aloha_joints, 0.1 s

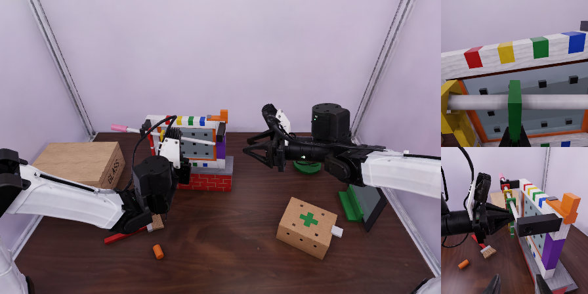R joints 32 86 57 15 -39 -9, 322 -80 270, 32 93 -19, 95 -32 1, 33. L joints -54 101 48 49 -49 6, 368 113 214, 100 -8 -4, -8 -98 -15, 7. Camera -158 -20 663, 77 2 -64, 2 -100 -1
[-0.943, 1.756, 0.843, 0.848, -0.863, 0.107, 0.07, 0.551, 1.495, 0.987, 0.261, -0.680, -0.158, 0.35]

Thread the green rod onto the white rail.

[-0.924, 1.739, 0.801, 0.875, -0.841, 0.110, 0.05, 0.551, 1.495, 0.987, 0.261, -0.680, -0.158, 0.36]
